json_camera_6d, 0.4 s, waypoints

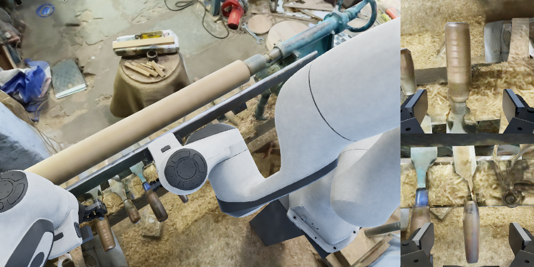R -76 116 764, -16 17 97, 85 -47 23, 70. L -295 230 702, 0 44 90, -89 41 -20, 70. Camera 865, -1 -44 -90
{"right": {"position": [-0.076, 0.116, 0.764], "rotation": [-0.495, -0.866, 0.072, 0.854, -0.470, 0.225], "gripper": 0.070}, "left": {"position": [-0.295, 0.230, 0.702], "rotation": [0.457, 0.798, -0.392, -0.889, 0.411, -0.200], "gripper": 0.070}}

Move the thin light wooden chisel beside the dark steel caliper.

{"right": {"position": [-0.075, 0.115, 0.763], "rotation": [-0.496, -0.866, 0.069, 0.853, -0.471, 0.224], "gripper": 0.070}, "left": {"position": [-0.293, 0.230, 0.702], "rotation": [0.451, 0.800, -0.396, -0.892, 0.407, -0.196], "gripper": 0.070}}
